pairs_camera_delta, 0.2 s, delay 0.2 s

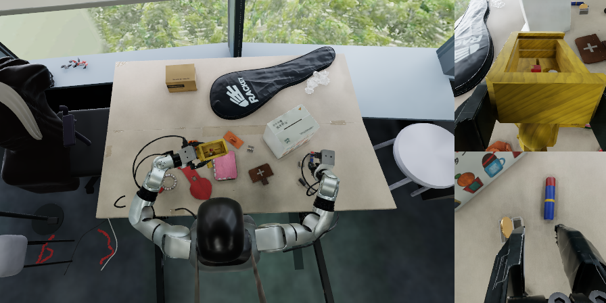R 352 52 1019, -4 -33 94, 99 14 9, 26. L -81 3 931, 86 -25 45, 32 94 -9, 62. Camera 1039, 0 -33 -94

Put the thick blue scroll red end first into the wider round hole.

R: position x=+13 y=+0 z=+2 rotation rx=-0.7 ry=-1.6 rz=+4.6 grip=+2 | L: position x=+0 y=+0 z=+0 rotation rx=-0.1 ry=+0.0 rz=+0.0 grip=-41
